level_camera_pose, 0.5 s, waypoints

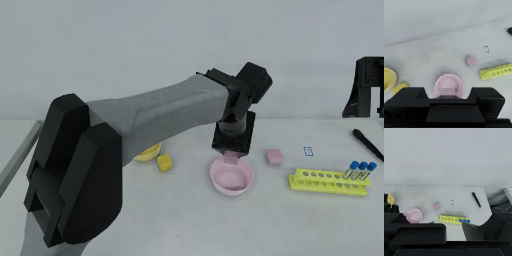R 349 304 360, -1 67 74, 100 0 1, 73. L 103 458 386, 21 86 46, 95 -8 -30, 31. Camera 586, 1 69 72, 100 -1 0
R587576340499567574600500501073 L526615346521586546595492470031

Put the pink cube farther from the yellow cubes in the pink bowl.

L528619345520589541594494466000
